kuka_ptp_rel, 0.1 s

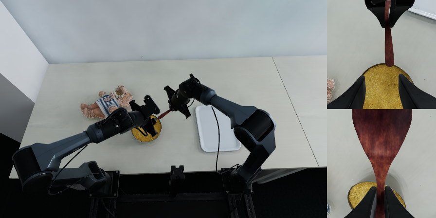R joints 42 100 -77 9 55 90, 291 -23 173, 12 22 -97, -79 -57 -23, 8. L joints -54 69 -47 19 36 -5, 226 72 224, 51 -40 -77, -79 -57 -23, 40. Camera -143 22 931, 49 0 -87, -2 -100 -1

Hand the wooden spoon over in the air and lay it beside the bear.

R: PTP_REL {A1 0.17, A2 0.04, A3 -0.02, A4 0.07, A5 -0.09, A6 0.56}
R: GRIP(0.0)
L: PTP_REL {A1 -0.11, A2 0.28, A3 0.01, A4 0.12, A5 -0.20, A6 -0.14}
L: GRIP(39.7)
